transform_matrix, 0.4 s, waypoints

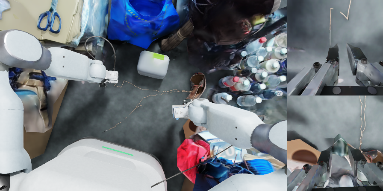R 332 -273 168, 6 2 -100, 94 34 7, 27. L 368 175 71, -1 2 -100, -98 -20 1, 15. Camera 277 -67 1203, 6 1 -100, 26 -97 0
right matrix: -0.338 0.939 0.062 0.332 0.941 0.337 0.020 -0.273 -0.002 0.065 -0.998 0.168; gripper: 0.027
left matrix: 0.203 -0.979 -0.011 0.368 -0.979 -0.203 0.017 0.175 -0.019 0.007 -1.000 0.071; gripper: 0.015

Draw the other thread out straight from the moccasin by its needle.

right matrix: -0.337 0.939 0.062 0.332 0.941 0.337 0.020 -0.273 -0.003 0.065 -0.998 0.168; gripper: 0.000
left matrix: 0.480 -0.869 -0.119 0.244 -0.874 -0.485 0.012 0.150 -0.068 0.098 -0.993 0.074
